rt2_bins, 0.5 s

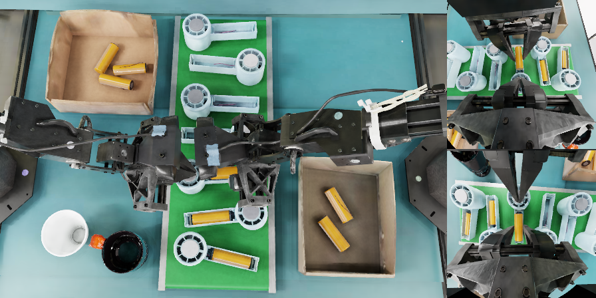R 0 -25 84, -4 40 -92, 100 8 -1, 20. L -5 54 97, -1 -68 -74, -100 1 0, 0. Camera -156 -17 781, 27 1 -96, 2 -100 -1

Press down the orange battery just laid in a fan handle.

0 128 128 128 128 128 128 117 128 128 128 127 128 128 254
